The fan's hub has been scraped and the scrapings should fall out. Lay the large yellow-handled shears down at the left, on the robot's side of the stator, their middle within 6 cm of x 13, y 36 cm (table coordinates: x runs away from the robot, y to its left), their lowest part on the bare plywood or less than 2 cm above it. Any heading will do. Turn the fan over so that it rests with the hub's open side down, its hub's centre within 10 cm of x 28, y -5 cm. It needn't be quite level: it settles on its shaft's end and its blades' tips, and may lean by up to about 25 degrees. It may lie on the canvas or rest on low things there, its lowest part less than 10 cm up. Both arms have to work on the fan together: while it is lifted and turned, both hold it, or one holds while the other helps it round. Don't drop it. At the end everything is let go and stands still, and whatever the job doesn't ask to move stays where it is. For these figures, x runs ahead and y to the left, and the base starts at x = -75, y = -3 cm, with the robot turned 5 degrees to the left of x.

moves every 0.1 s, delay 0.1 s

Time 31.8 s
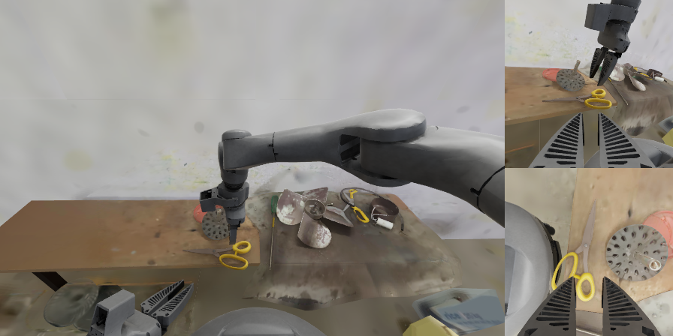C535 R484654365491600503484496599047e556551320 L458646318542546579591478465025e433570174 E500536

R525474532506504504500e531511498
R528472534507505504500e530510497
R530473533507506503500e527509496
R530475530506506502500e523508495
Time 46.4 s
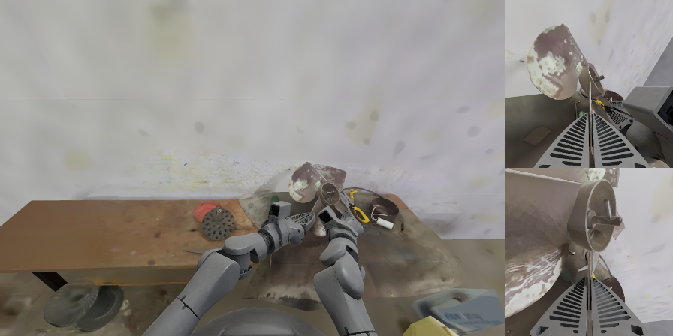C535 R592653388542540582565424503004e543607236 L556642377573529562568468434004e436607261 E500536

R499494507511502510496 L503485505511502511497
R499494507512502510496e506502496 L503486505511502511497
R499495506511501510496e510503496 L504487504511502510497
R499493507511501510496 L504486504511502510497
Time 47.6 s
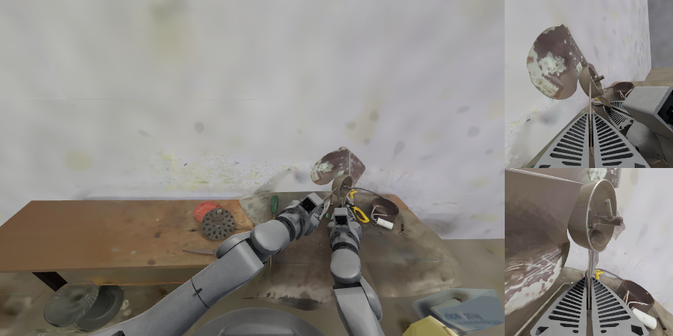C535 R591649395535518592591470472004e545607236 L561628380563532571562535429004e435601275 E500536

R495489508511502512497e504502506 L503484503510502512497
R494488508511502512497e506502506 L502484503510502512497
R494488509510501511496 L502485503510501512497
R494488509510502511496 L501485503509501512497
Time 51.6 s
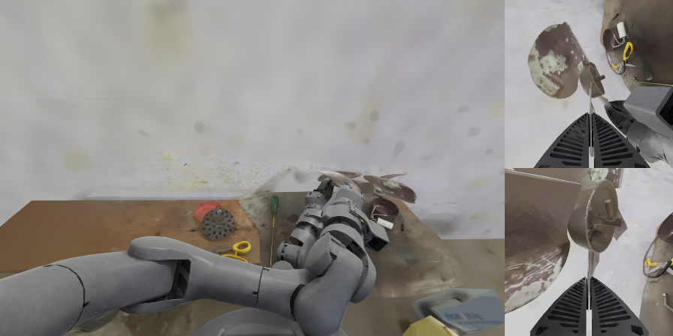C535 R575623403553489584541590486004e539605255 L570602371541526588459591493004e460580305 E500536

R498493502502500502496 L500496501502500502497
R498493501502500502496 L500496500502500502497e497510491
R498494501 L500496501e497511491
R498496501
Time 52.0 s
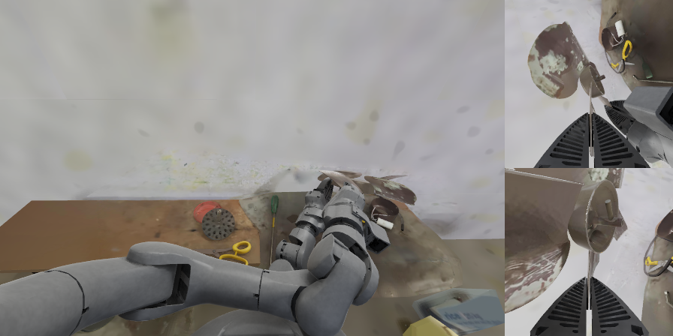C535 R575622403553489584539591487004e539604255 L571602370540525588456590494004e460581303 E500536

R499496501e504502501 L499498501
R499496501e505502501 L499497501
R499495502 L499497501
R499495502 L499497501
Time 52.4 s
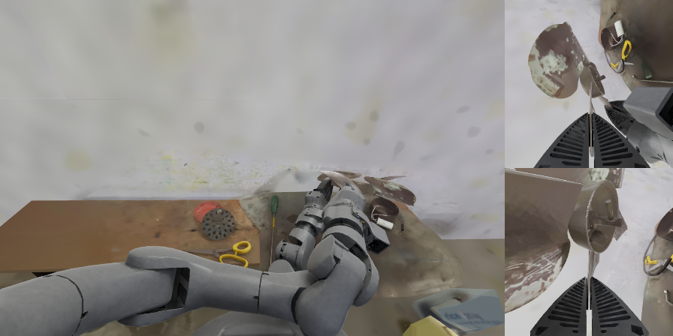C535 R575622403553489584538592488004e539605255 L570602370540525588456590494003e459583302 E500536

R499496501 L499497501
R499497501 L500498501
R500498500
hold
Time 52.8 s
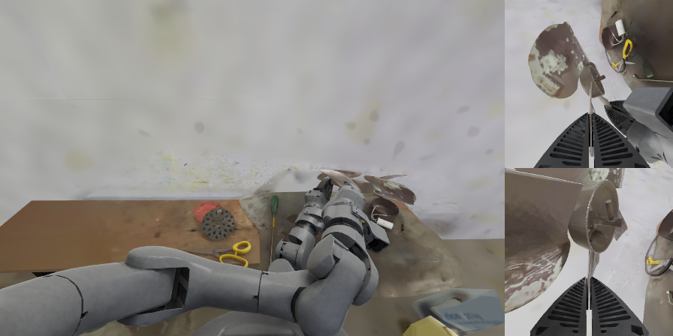C535 R575621404553489584539591488004e539605256 L570601371540525588456590495003e459583302 E500536

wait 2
R500500500500500501526
R500500500500500501526
R500501499500500500520
R500502499
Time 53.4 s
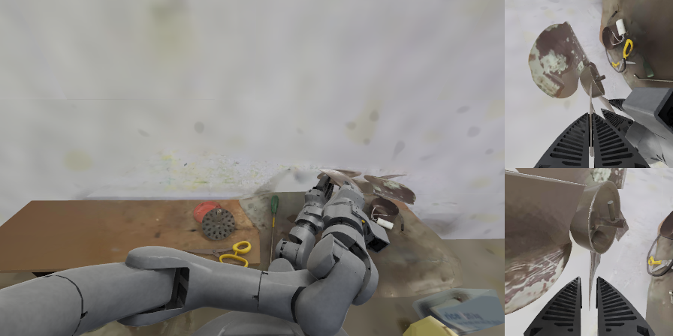C535 R575620404553488584539592489027e539605255 L570601371540525588456590495004e459583302 E500536

R500502500
R500502500
R500502500
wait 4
R492503487e497501489
R478505463e493501469
R475505455e491500463
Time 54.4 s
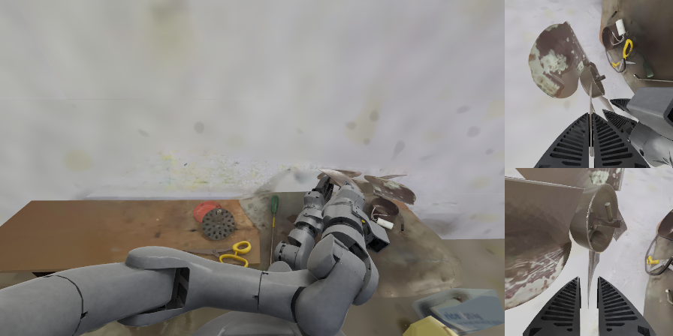C535 R570621398552488584539591489029e539605252 L570601371540525588456590495004e459583302 E500536

R489506472e495499477
R499502490
R501498497
R501497498
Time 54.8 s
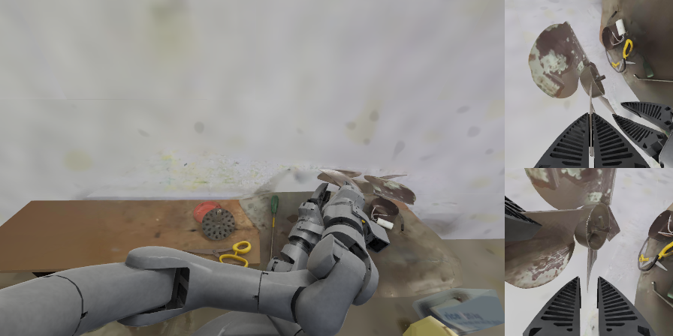C535 R567623391552489584539591488029e537605245 L570601371540525588456590495004e459583302 E500536

R500498499
R500498499
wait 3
R501502499e501500497
R504509495497499501500e502501490
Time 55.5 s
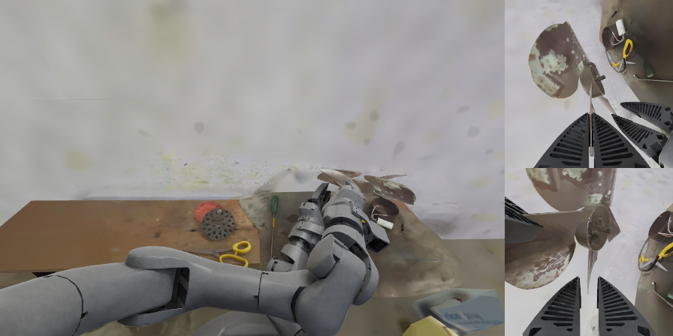C535 R567622391553488584539591489029e537605244 L570601371540525588456590495004e459583302 E500536

R509520489492498501500e504502478
R516530482489498500500e507502468
R522537473486498499500e509500461
R528538465483499497500e510498454
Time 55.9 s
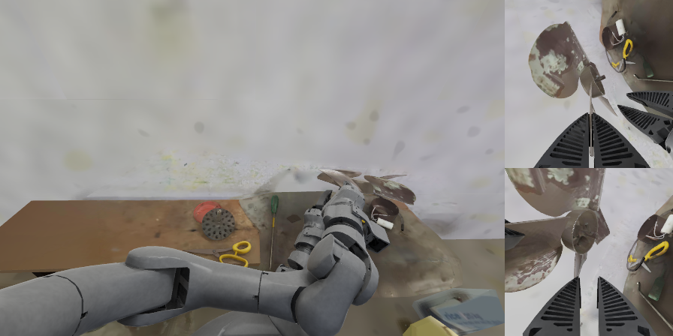C535 R573631385551499586539589478029e540605233 L570601371540525588456590495004e459583302 E500536

R534537456480499494500e511494449
R541534448478500491500e512490446
R547529439476501489500e513486445
R550522435476502487500e513482447
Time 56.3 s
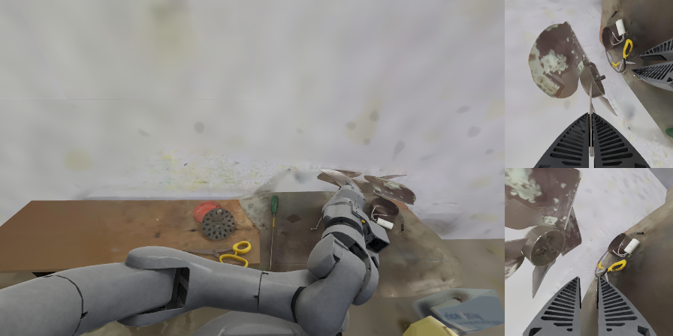C535 R590643365553518583549574453029e544602215 L570601371540525588456590495004e459583302 E500536

R552513434477503486500e512480451
R549506437479503486500e511479457
R542499445482503487500e509480464
R533497456485502489500e507484473
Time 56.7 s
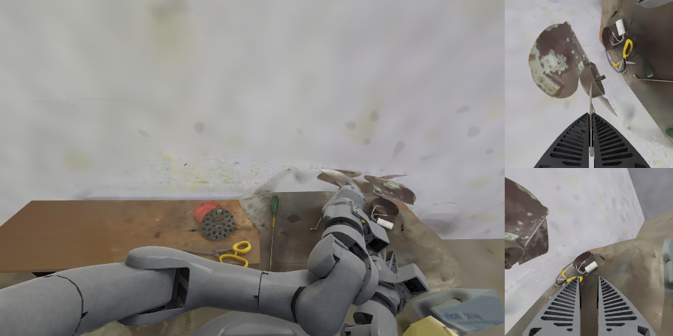C535 R608645344560528575557550435029e548596200 L570601371540525588456590495004e459583302 E500536

R521497473491501493500e505490484
R508500488496501498500e503496493
R502501497
hold
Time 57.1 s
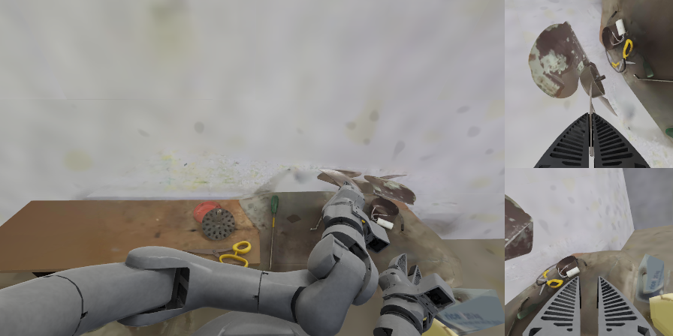C535 R616644334565531570559538429029e549592194 L570601371540525588456590495004e459583302 E500536

hold
hold
L499501501e498501499
L498504505501501501497e494503499
L495509510503502502497e488505498
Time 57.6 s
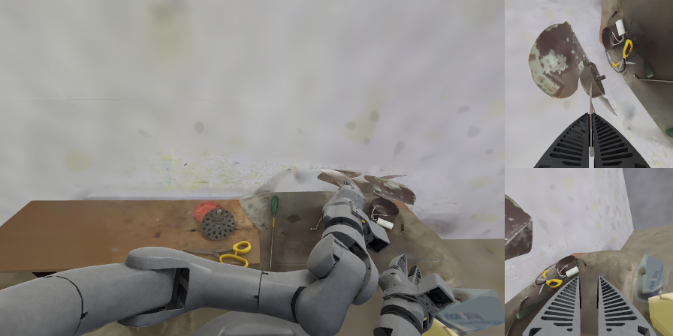C535 R616644334564531570559537429029e549592194 L570601371540525588456590495004e458583302 E500536

L492516515504503503497e481507496
L490522517504504504497e476508495
L489527516503506505497e472509493
L489532514503508504497e468509491
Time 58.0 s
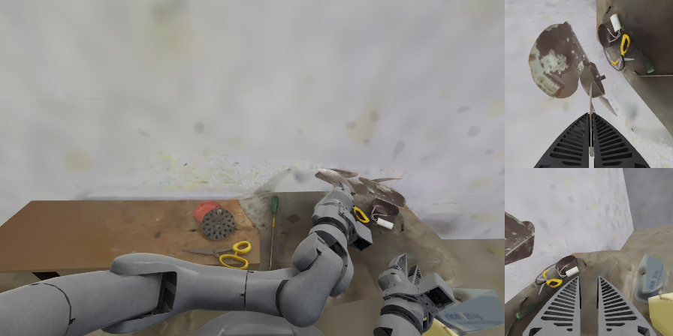C535 R616644334564531570559537429029e550592194 L569607377545522587453588502004e451585300 E500536

L488536510502509503497e466509489
L486538506502509502497e466508487
L484538501501510500497e465506486
L482537496499510499497e464504485
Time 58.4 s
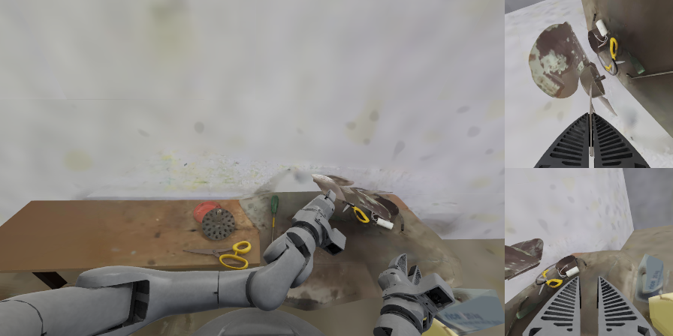C535 R616644334564531570559537429029e550592194 L565619380556520581452587512004e439588296 E500536

L480534493499510498497e465502485
L480529489499509496497e468500485
L479524488498508495497e471499486
L479517489498507495497e475498487
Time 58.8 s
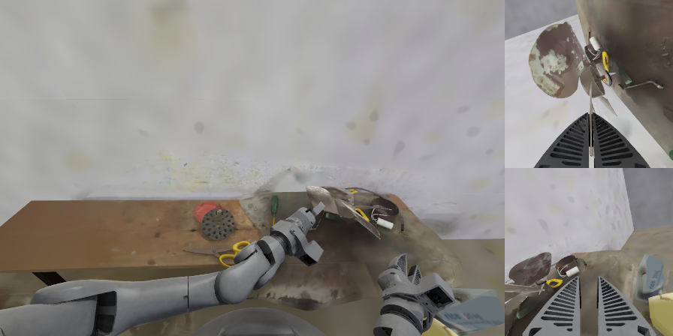C535 R616644334564531570559537429029e550592194 L559630377568517572459590517004e426589291 E500536

L481512490499506495497e479498489
L486509491499504496497e485498491
L490506495499502498497e491499495
L495502498e496499498
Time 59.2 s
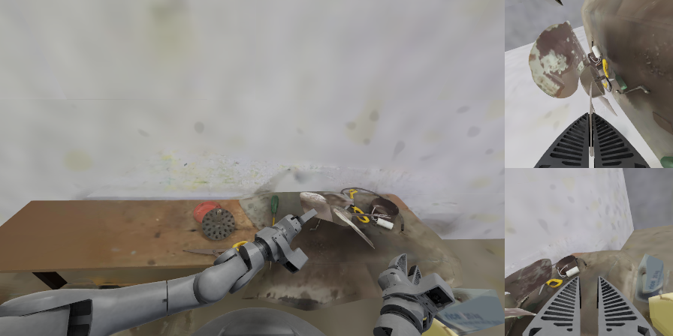C535 R616644334564531570559538429029e550592194 L553635373574513566467592519004e419589287 E500536

L498500500
hold
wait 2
L500502501e501500500
L502509505501502500497e505501503
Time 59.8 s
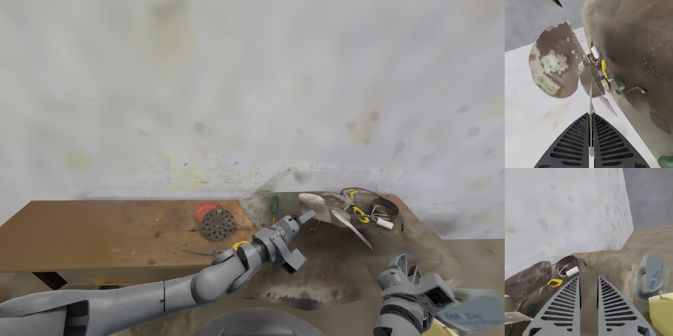C535 R616644334564531570559538429029e550592194 L553635373574513566467592519004e419589286 E500536

L504519509502505500497e511501506
L505525512502506499497e516501509
L503528514502507499497e519501511
L500528513501507498497e521500512
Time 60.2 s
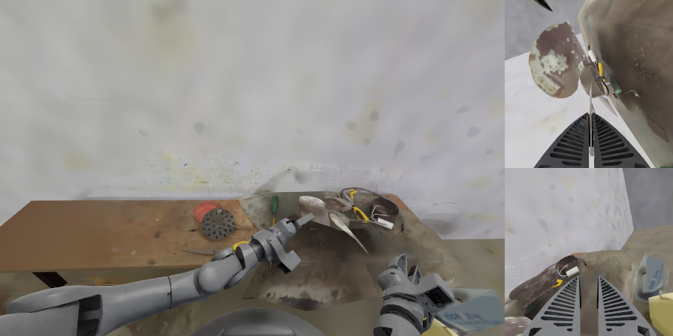C535 R616644334564531570559538429029e550592194 L554643376579511561469592523004e423589289 E500536

L497525511500506497497e520499511
L495520509499505497497e519499510
L495513507499504497497e515499508
L496506506499502498497e509499505
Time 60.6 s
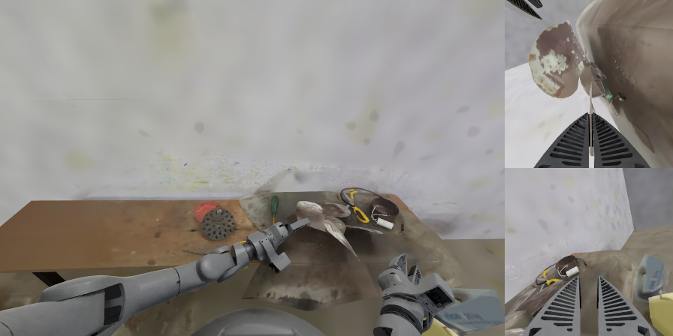C535 R616644334564531570559538429029e550592194 L552653379584508554475593526004e430589292 E500536

L499502503e504499503
hold
hold
hold
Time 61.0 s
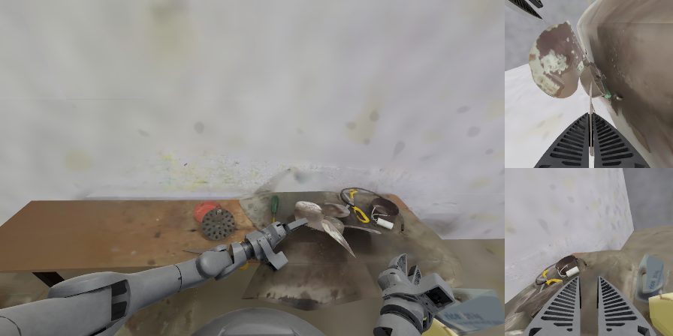C535 R616644334564531570559538429029e550592194 L551654380585507553476594525003e431589293 E500536

hold
L500500501500500500540
L500500501500500500540
L500501500500500500540
L500502499500500500531
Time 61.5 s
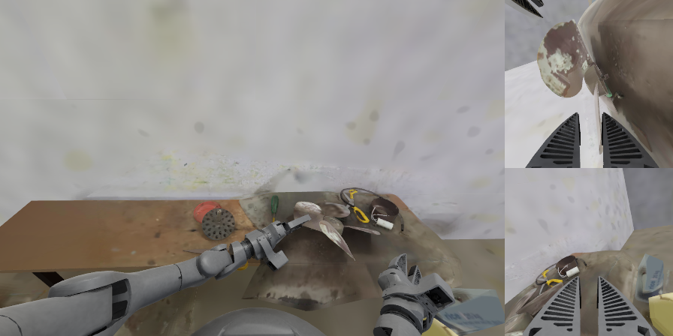C535 R616644334564531570559538429029e550592194 L551653381585507553477594525043e432589294 E500536

L500501499500500500522
L499501500500500500509
L499502500
hold
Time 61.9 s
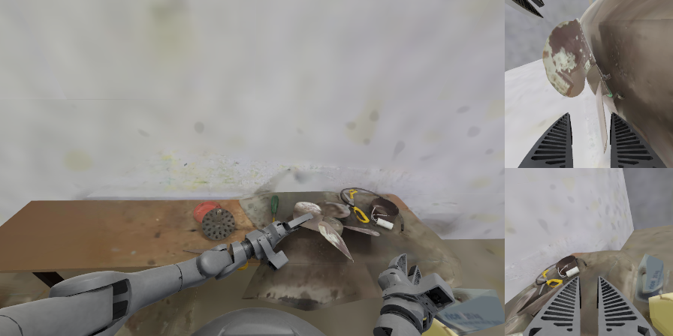C535 R616644334564531570559538429029e550592194 L552653381585506553477594526069e432589294 E500536

hold
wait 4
L495500497e493500497
L481499490e478499491
L466497482e462497484
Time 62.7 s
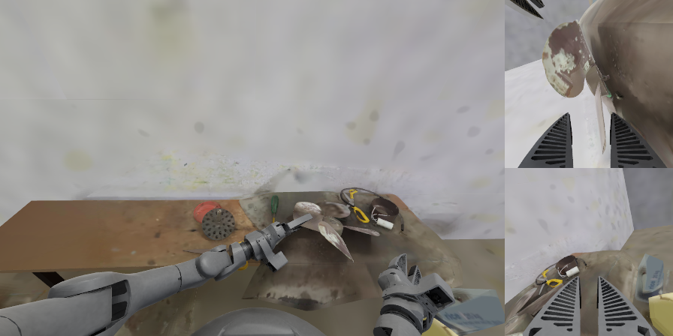C535 R616644334564531570559538429029e550592194 L549653379585506552478594525069e428589292 E500536

L458497477e455494479
L459496477e458492479
L471497483e470493484
L485499494e485496492
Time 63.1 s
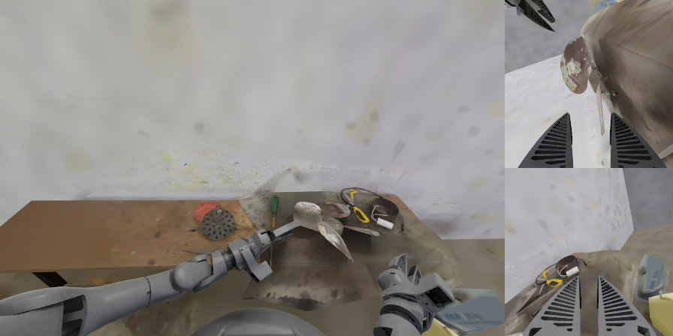C535 R616644334564531570559538429029e550592194 L537651370585506552478594525069e417587286 E500536

L494500501
L498499503
L498499503
L498499503
L498499503
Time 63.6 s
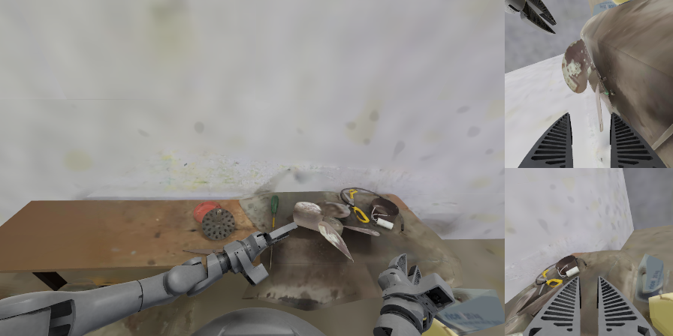C535 R616644334564531570559538429029e550592194 L535651369585506552478594525069e414587285 E500536

L499499502
hold
hold
hold
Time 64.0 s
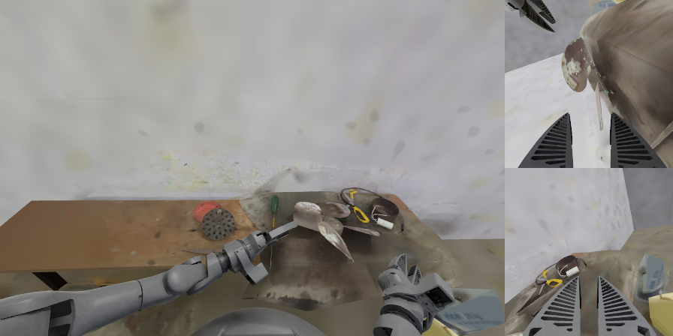C535 R616644334564531570559538429029e550592194 L535651369585506553477594525069e414587285 E500536

hold
hold
hold
hold
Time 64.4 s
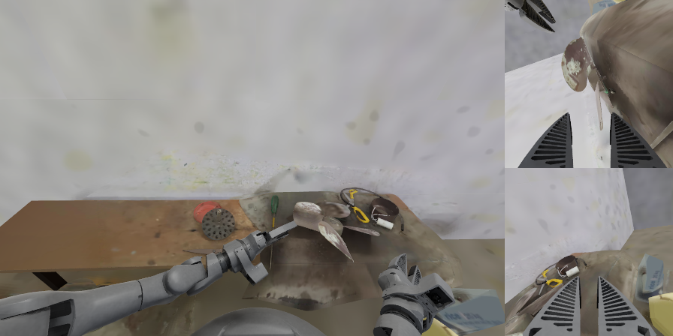C535 R616644334564531570559538429029e550592194 L535651369585506553477594525069e414587285 E500536

hold
hold
hold
hold
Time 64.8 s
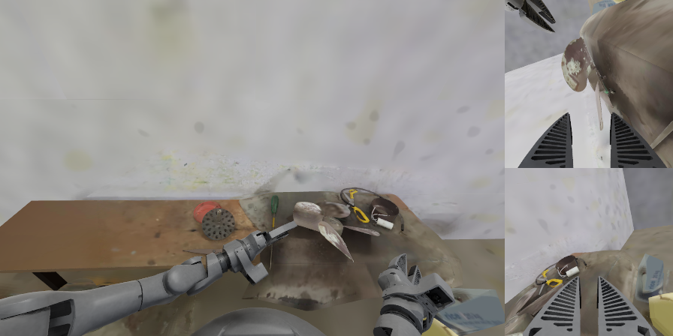C535 R616644334564531570559538429029e550592194 L535651369585506553477594525069e414587285 E500536

hold
hold
hold
hold
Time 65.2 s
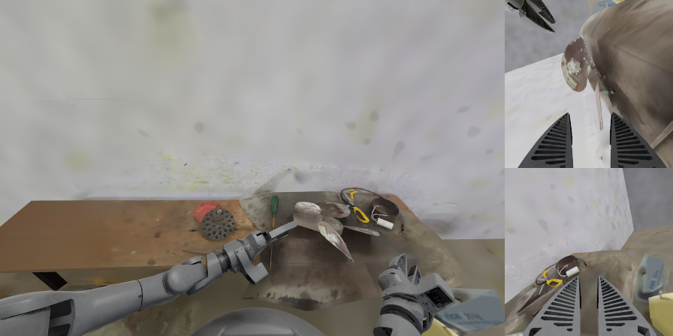C535 R616644334564531570559538429029e550592194 L535651369585506553477594525069e414587285 E500536

done
